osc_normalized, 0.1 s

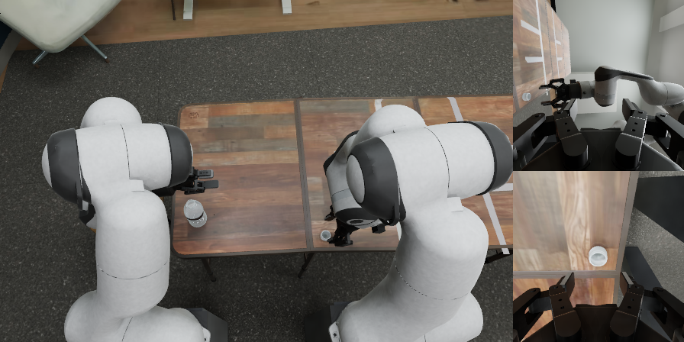R 288 -205 77, 0 35 -94, -100 0 0, 60. L 380 140 285, 0 -100 9, 0 9 100, 60. Camera -25 19 1199, 42 0 -91, -4 -100 -1

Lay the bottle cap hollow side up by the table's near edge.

[0.000, -0.003, 0.007, 0.000, 0.000, 0.000, -0.41, 0.000, 0.000, 0.000, 0.000, 0.000, 0.000, -0.41]
